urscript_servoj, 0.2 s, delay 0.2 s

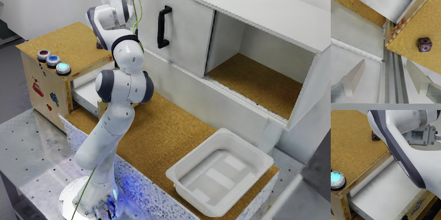R joints 106 -26 -51 -104 -32 111 72, 452 361 357, 39 25 -89, -54 84 0, 78. Camera -639 -867 1262, 59 48 -65, 67 -74 6
servoj([1.8537, -0.4589, -0.8967, -1.8194, -0.5580, 1.9447, 1.2562])
rq_move(5)

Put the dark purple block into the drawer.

servoj([1.9865, -0.3423, -1.0600, -1.6947, -0.4147, 1.8725, 1.0857])
rq_move(1)
